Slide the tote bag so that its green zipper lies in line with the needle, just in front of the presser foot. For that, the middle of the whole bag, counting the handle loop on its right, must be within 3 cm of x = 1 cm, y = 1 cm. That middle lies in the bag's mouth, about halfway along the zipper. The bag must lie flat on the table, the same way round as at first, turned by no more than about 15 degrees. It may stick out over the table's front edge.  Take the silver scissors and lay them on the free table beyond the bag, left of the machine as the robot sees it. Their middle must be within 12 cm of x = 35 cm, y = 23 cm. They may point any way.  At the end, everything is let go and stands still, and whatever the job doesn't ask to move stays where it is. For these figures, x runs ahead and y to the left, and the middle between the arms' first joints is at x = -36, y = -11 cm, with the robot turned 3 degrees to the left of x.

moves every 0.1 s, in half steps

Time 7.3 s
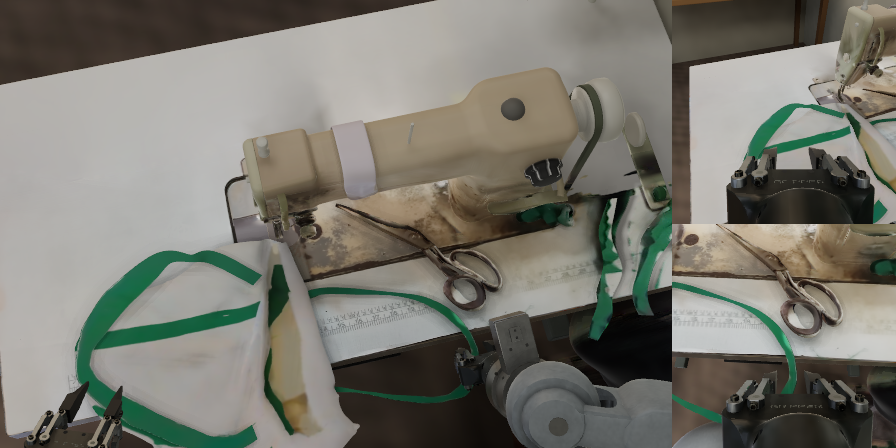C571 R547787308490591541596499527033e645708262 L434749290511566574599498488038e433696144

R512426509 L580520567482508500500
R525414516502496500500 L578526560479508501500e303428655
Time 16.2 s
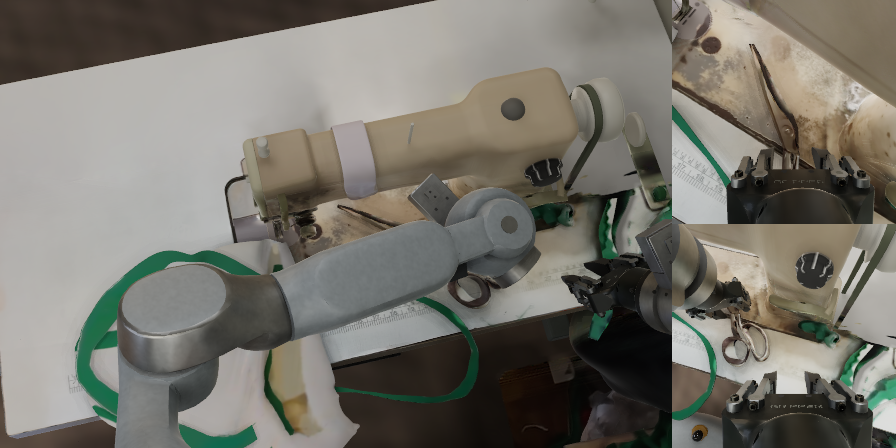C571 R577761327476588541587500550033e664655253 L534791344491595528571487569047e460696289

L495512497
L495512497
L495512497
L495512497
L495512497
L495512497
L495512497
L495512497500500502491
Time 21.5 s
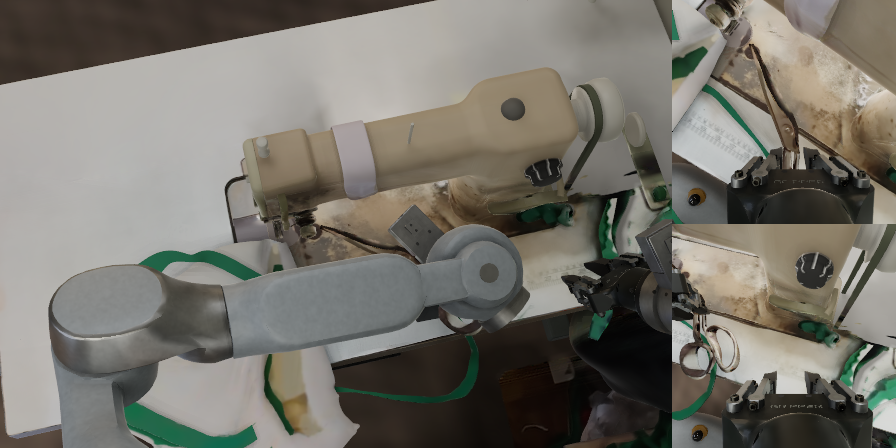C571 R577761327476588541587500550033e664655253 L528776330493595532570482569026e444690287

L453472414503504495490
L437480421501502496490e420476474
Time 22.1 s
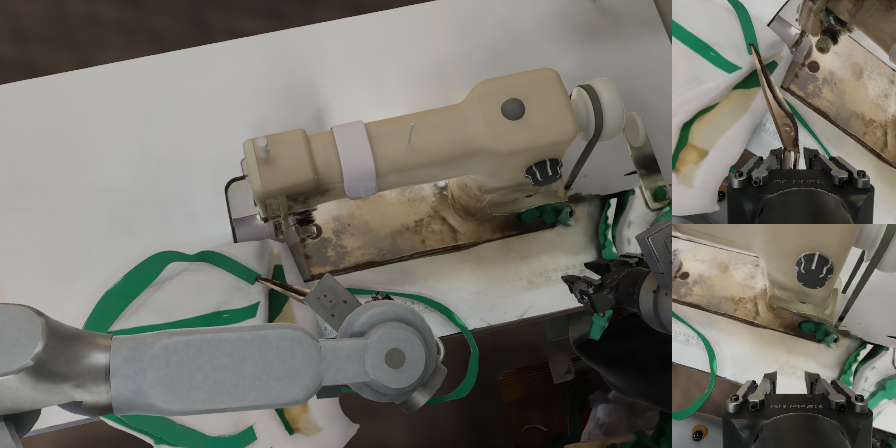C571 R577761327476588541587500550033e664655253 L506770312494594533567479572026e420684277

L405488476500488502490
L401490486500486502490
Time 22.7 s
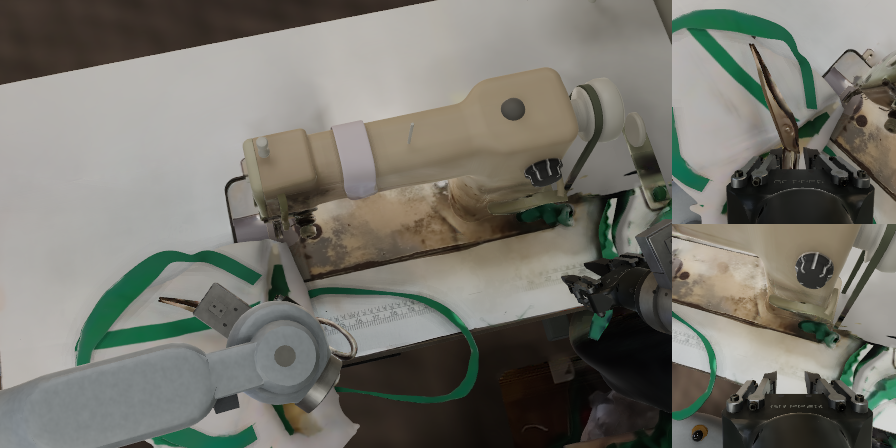C571 R577761327476588541587500550033e664655253 L476767309488594531555480581026e400678257

L402498515498484501490
L401498527498482501490e467496440
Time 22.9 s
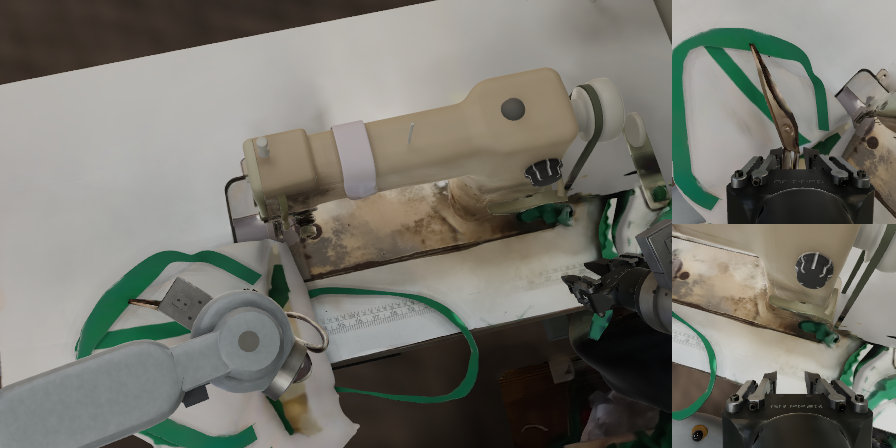C571 R577761327476588541587500550033e664655253 L469767310487595529552481583026e397676252

L401498533498482501490e474500446
L403502542498482501490
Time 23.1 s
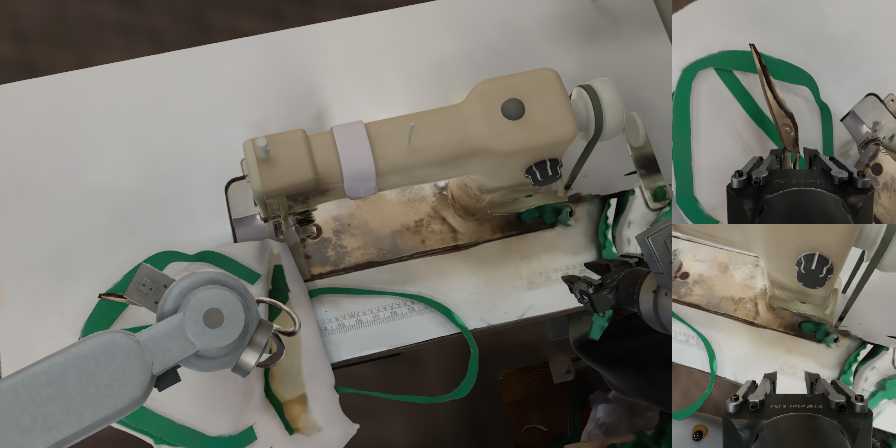C571 R577761327476588541587500550033e664655253 L457767315485595528546482587026e394676246

L408504547497484503490
L411502558497484503490
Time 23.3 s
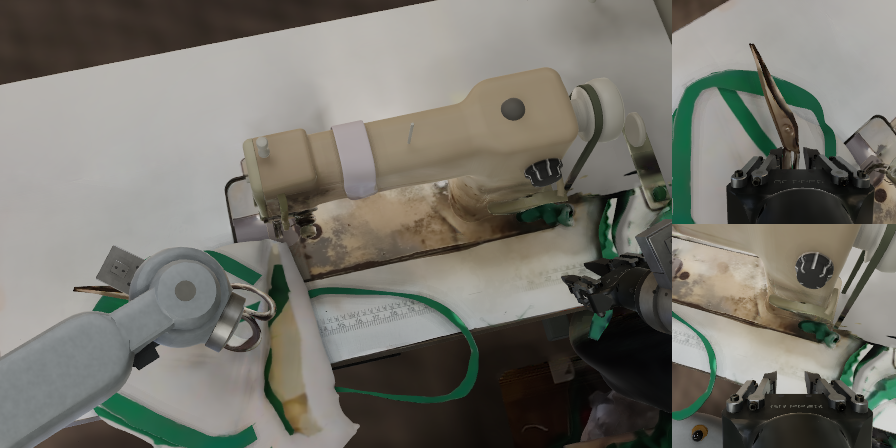C571 R577761327476588541587500550033e664655253 L449767320483595525542484589026e393675245

L414500565498484501490
L420500575500486502490
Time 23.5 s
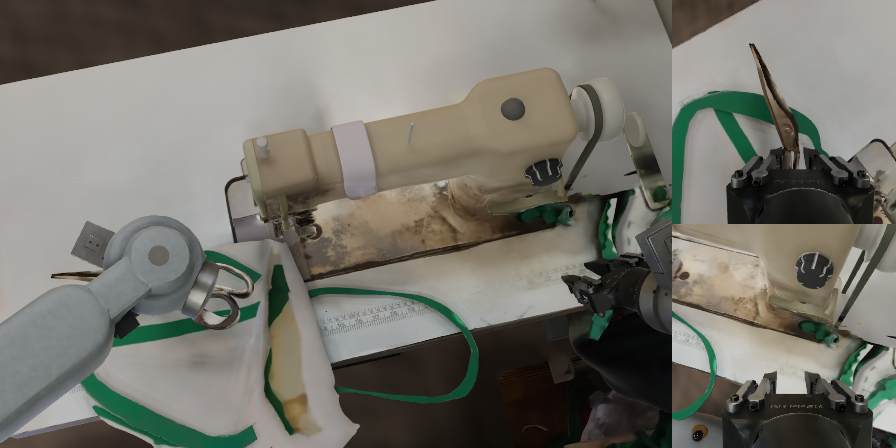C571 R577761327476588541587500550033e664655253 L441767326481595524538485591026e393675245

L425502578500488502490e512516517
L434506585498488501490e518524527
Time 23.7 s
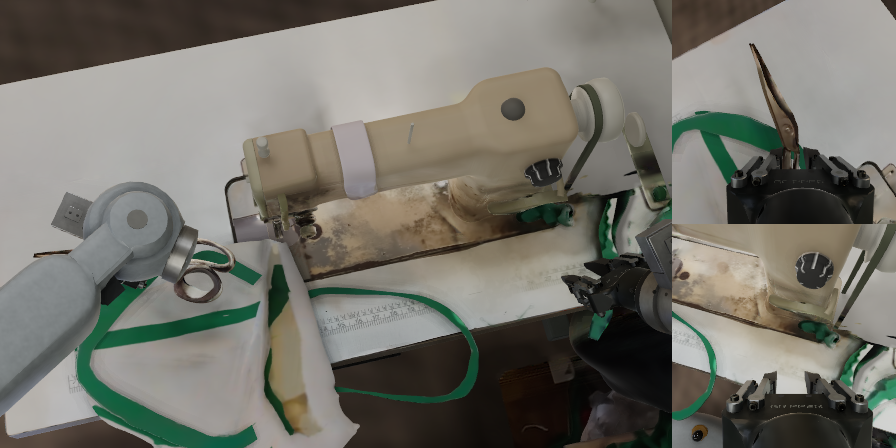C571 R577761327476588541587500550033e664655253 L437767332480595524537485592026e394676247

L434512583498488501490
L440516584498490501490
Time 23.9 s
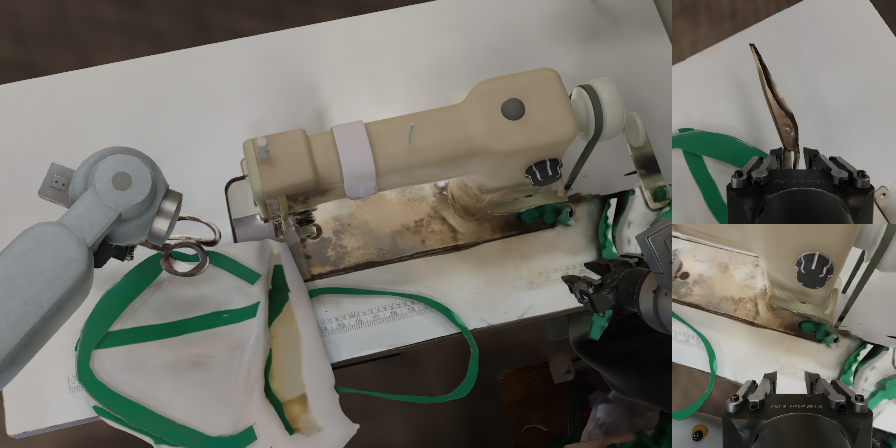C571 R577761327476588541587500550033e664655253 L430768343479595522533486593026e397678252

L442516586500490500490
L448518592500492500490e539528549
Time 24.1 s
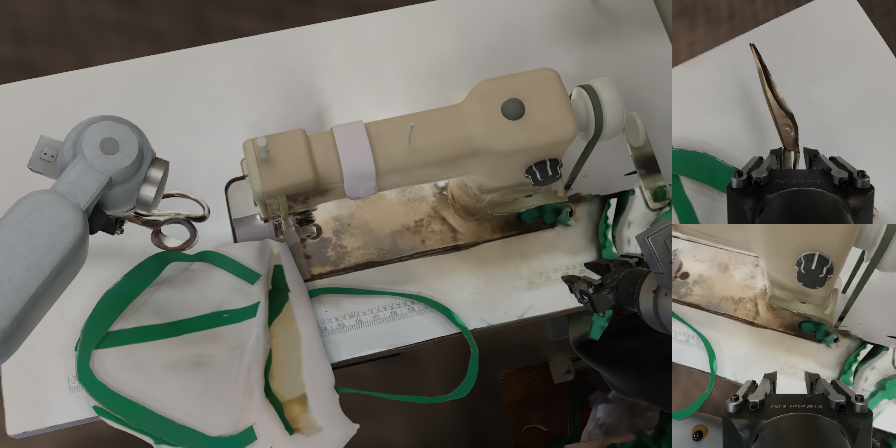C571 R577761327476588541587500550033e664655253 L426770352479595521532486594026e400680257

L449524588500492502490e547534551
L455536584498492500490
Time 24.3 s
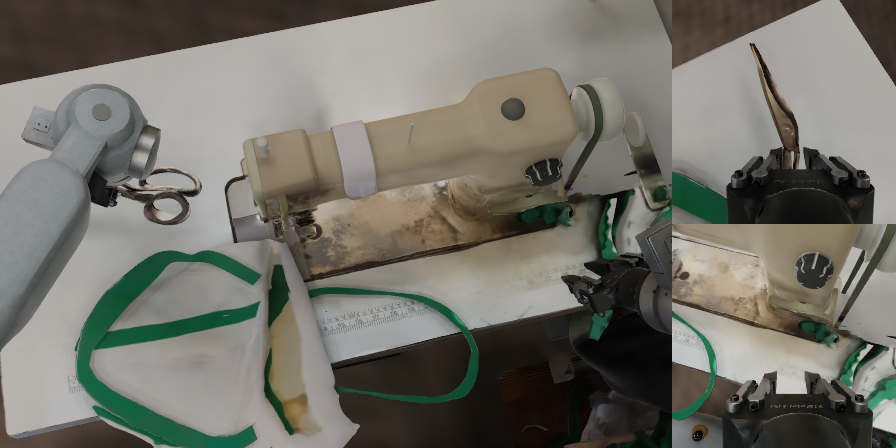C571 R577761327476588541587500550033e664655253 L423772361479595521530486594026e405683262

L455542582498494500490
L458544572500494500490
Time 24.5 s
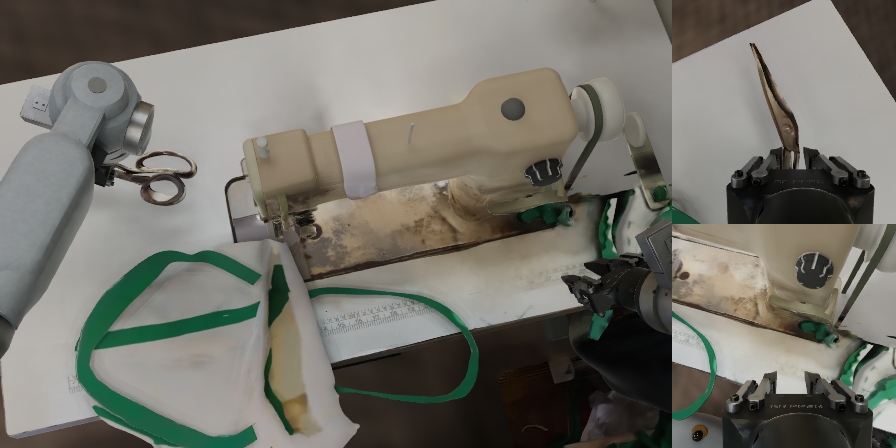C571 R577761327476588541587500550033e664655253 L420776370479596521530486594026e411685268

L463546565500494502490e564530549
L467550543500494502490e559532537
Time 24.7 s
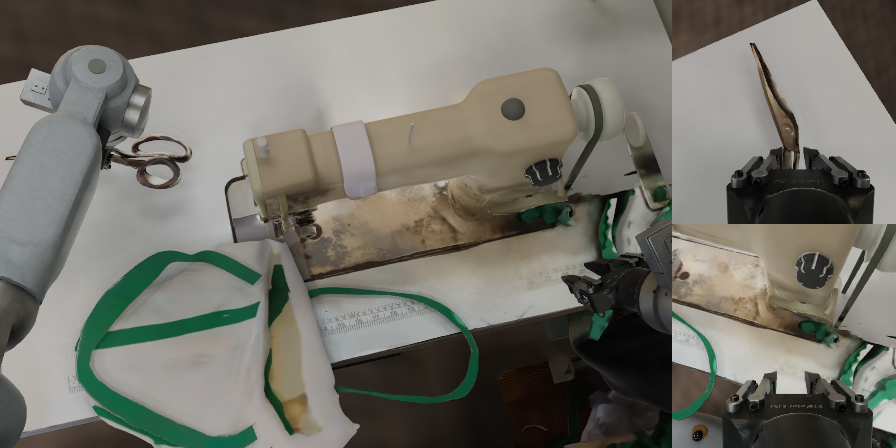C571 R577761327476588541587500550033e664655253 L418780376478595521529485595026e417687273

L479554526
L477546511
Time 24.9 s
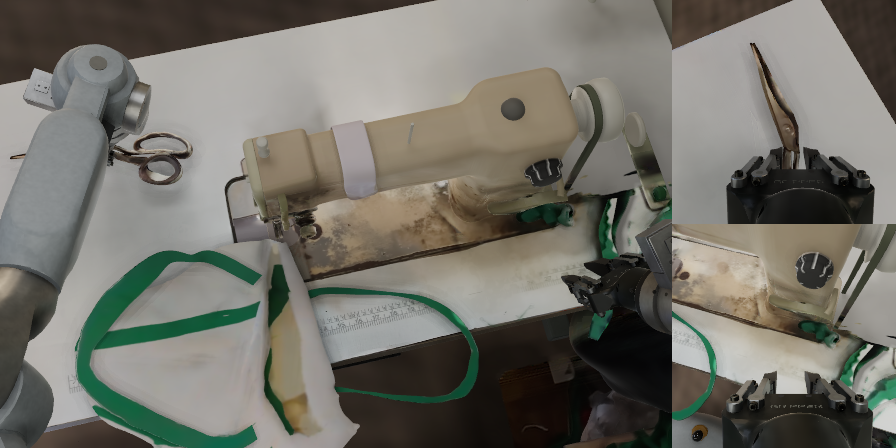C571 R577761327476588541587500550033e664655253 L416785379479595521528485595026e422689276

L485536509
L489528503
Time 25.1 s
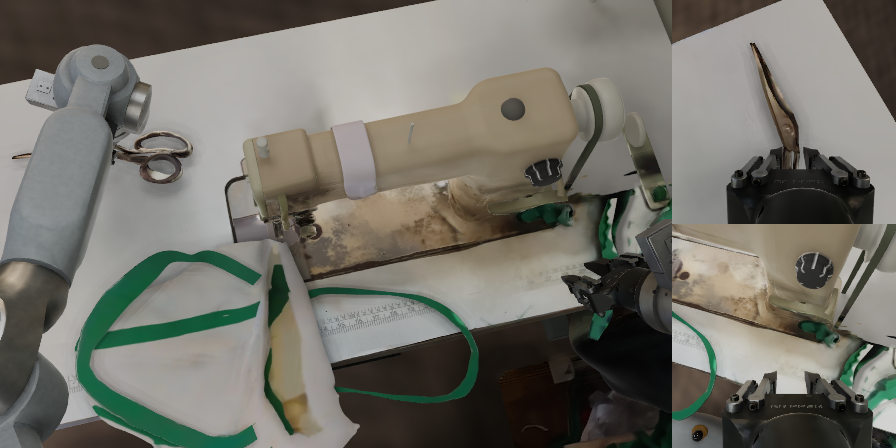C571 R577761327476588541587500550033e664655253 L416788380479595521528485595026e424690277

L490522500
L490514498
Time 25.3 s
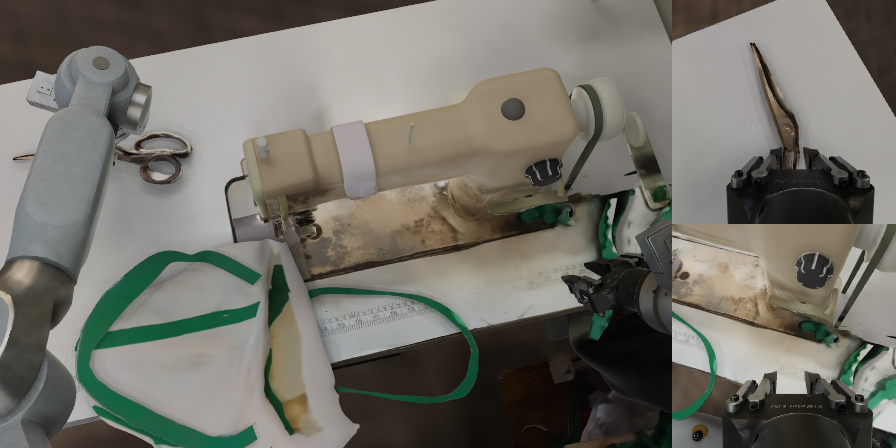C571 R577761327476588541587500550033e664655253 L416789381479595521527485595026e426690278

L492512498
L494508499
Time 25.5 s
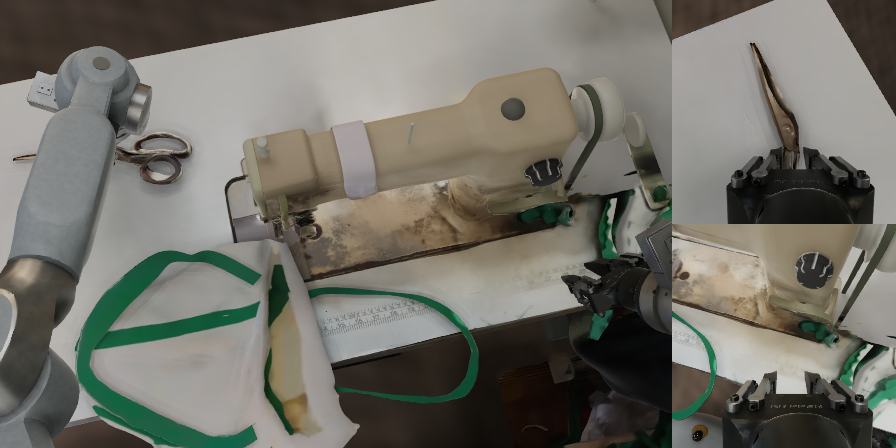C571 R577761327476588541587500550033e664655253 L415790381479595521527485595026e426691278

L495506497
L495504495
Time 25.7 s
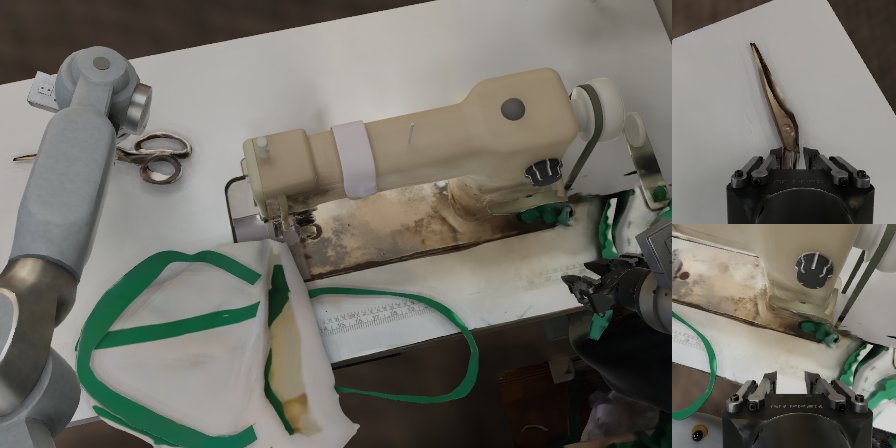C571 R577761327476588541587500550033e664655253 L415790381479595521527485595026e426691278

L495504497
L493504496
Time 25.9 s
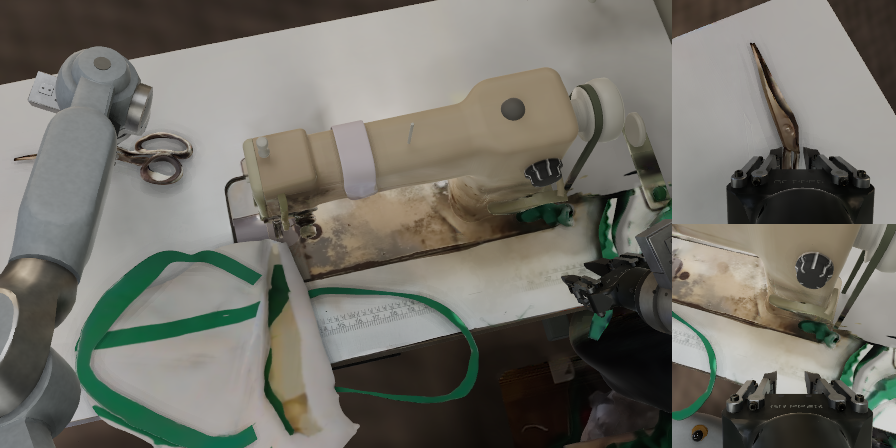C571 R577761327476588541587500550033e664655253 L415790381478595521527485595026e426691278

L493504496
L497502497
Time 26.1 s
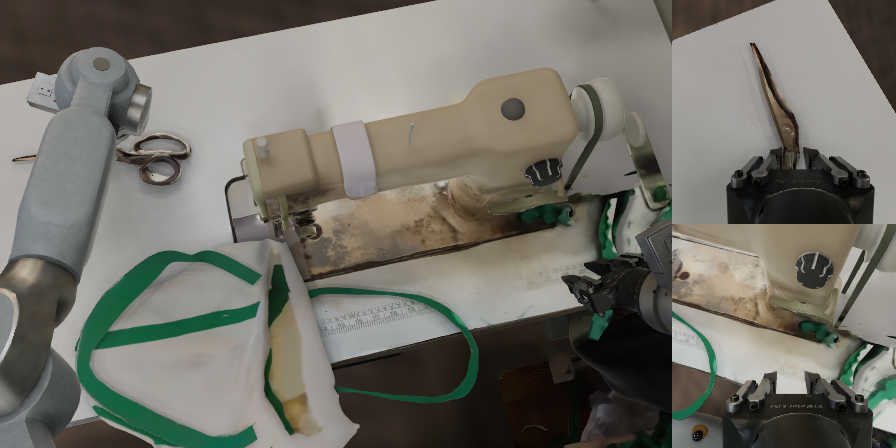C571 R577761327476588541587500550033e664655253 L415790380478595521527486595026e426691278

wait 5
L500502500
L500504500
L500504500500500500518
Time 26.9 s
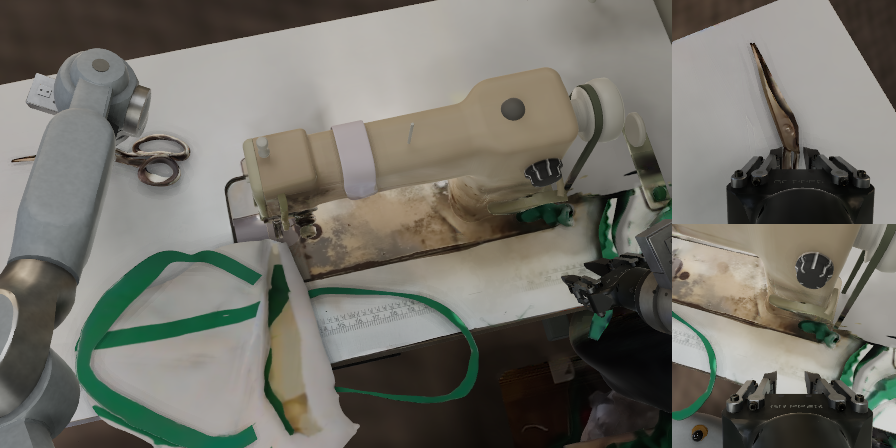C571 R577761327476588541587500550033e664655253 L414790380478595521527486595026e426691278

L502502500500500500518
L502502499500500500516
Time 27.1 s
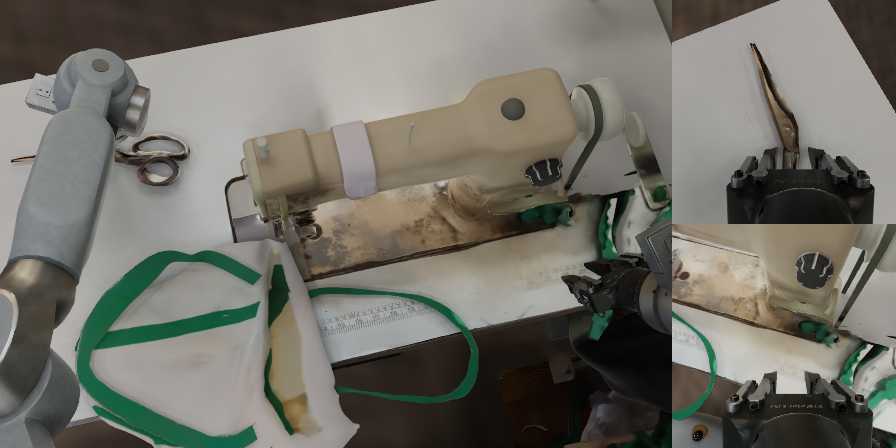C571 R577761327476588541587500550033e664655253 L414790380478595521527485595040e426691278

L502502499498500500505
hold
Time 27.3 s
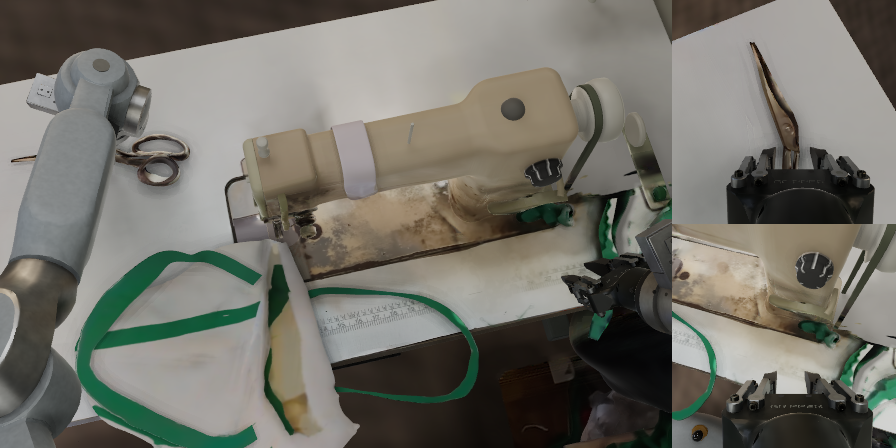C571 R577761327476588541587500550033e664655253 L415791380478595520527486595043e427691278

hold
hold
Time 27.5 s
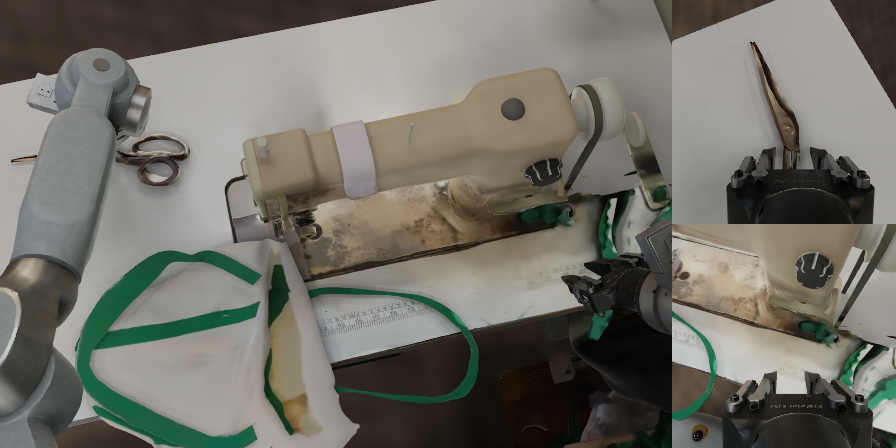C571 R577761327476588541587500550033e664655253 L415791380478595520527486595043e427691278

L503480497
L505460495
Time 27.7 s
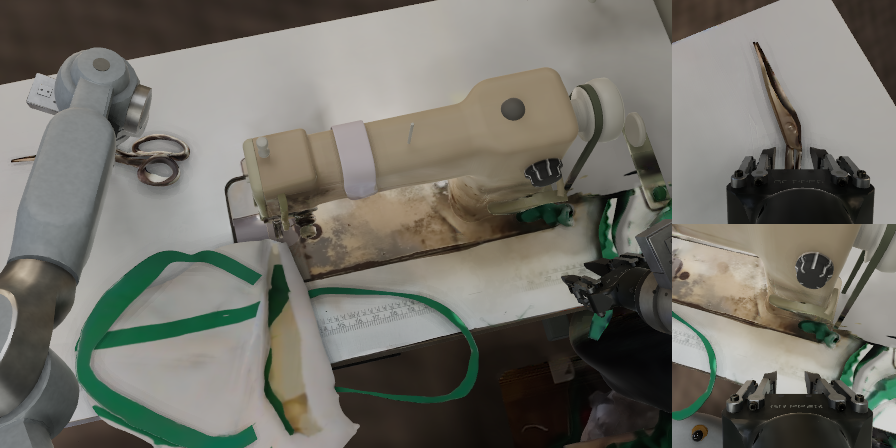C571 R577761327476588541587500550033e664655253 L415790379478596519527487595043e426691278

L511428488
L522408479
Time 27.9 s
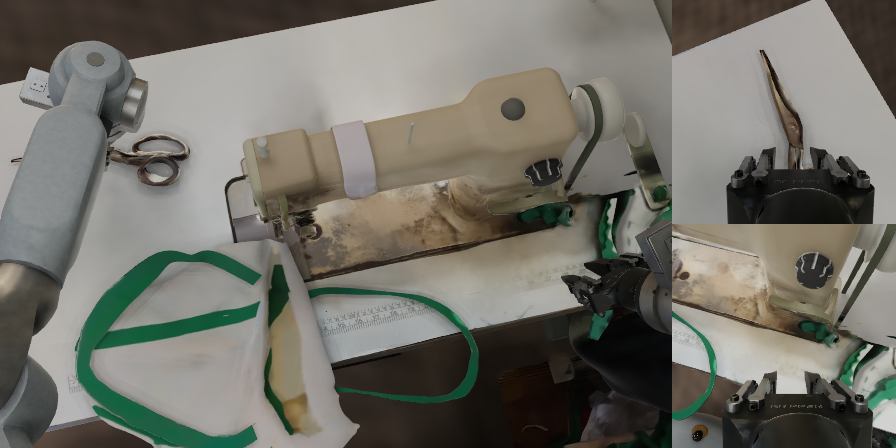C571 R577761327476588541587500550033e664655253 L415782377477596519526488596043e420688275

L528400464e437486454
L536404453e441488448
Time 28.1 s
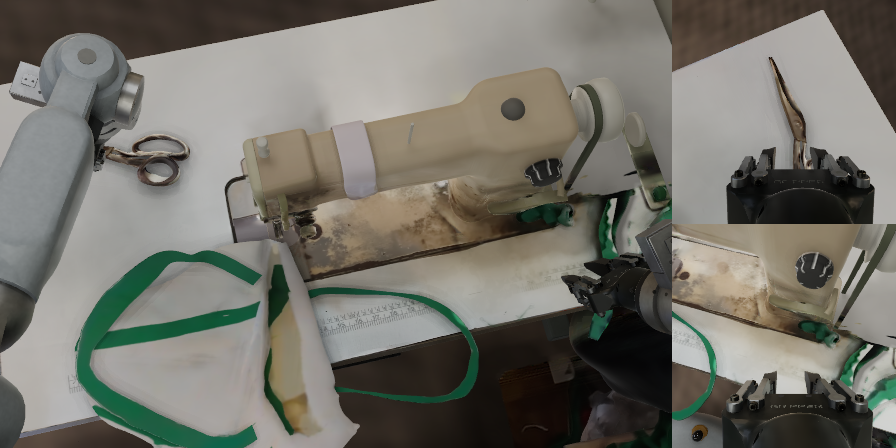C571 R577761327476588541587500550033e664655253 L416772372477596519526487596043e415686271

L528444470
L518482492
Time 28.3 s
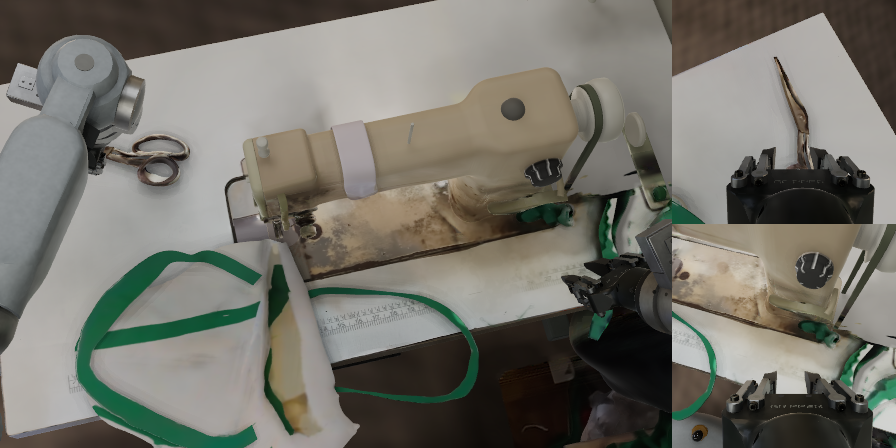C571 R577761327476588541587500550033e664655253 L419767370478595520527486595043e411686268

L506498501
hold
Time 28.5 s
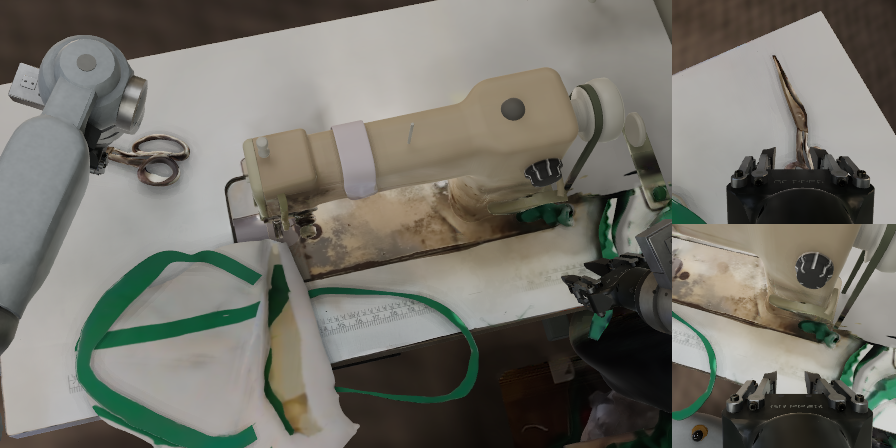C571 R577761327476588541587500550033e664655253 L419767370478595520527486595043e411686268

hold
hold
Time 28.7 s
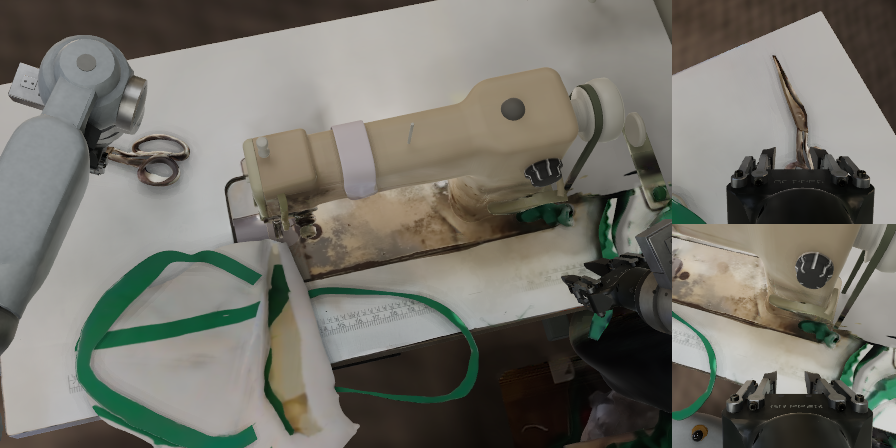C571 R577761327476588541587500550033e664655253 L419767370478595520527486595043e411686268

hold
hold
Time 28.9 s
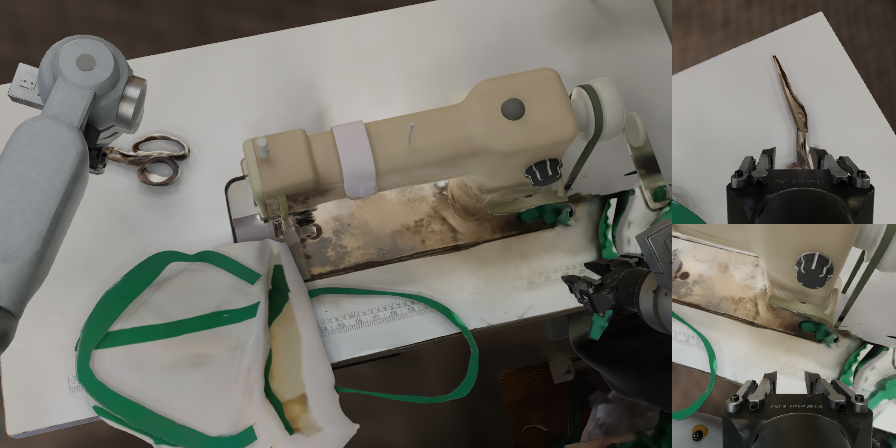C571 R577761327476588541587500550033e664655253 L419767370478595520527486595043e411686268

hold
hold
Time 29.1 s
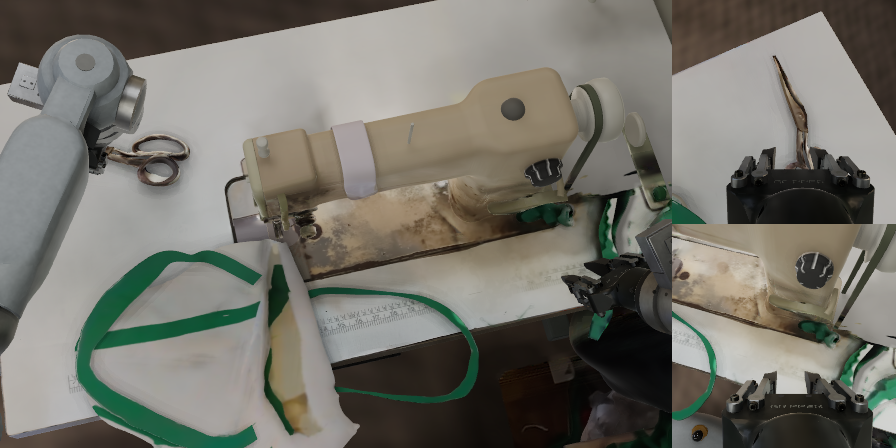C571 R577761327476588541587500550033e664655253 L419767370478596520527486595043e411686268

hold
hold
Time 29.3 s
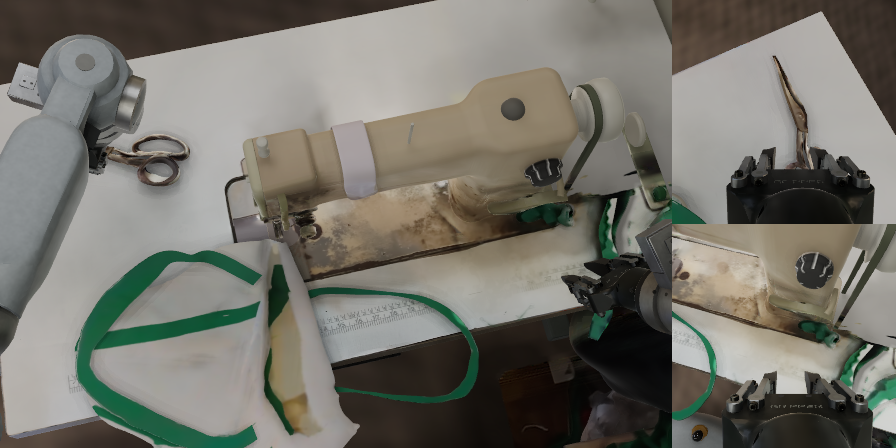C571 R577761327476588541587500550033e664655253 L419767370478596520527486595043e411686268

hold
hold
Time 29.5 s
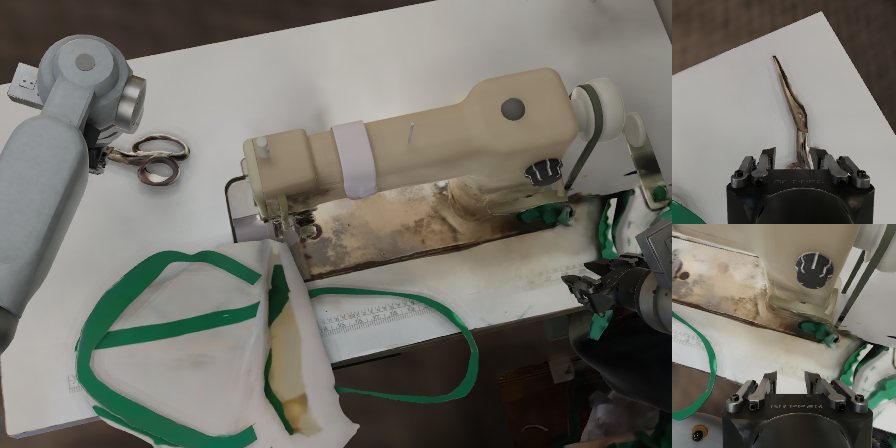C571 R577761327476588541587500550033e664655253 L419767370478596520527486595043e411686268

done
